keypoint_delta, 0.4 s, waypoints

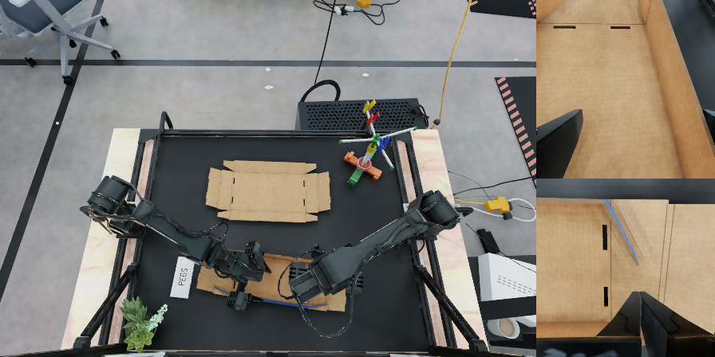R 148 944 115, 1 100 1, 99 -1 -13, 0. L -16 978 111, 68 66 -31, -28 -16 -95, 80. Camera 1025, 0 91 42, 100 0 0

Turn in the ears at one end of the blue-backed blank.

R500501476500500497500500497
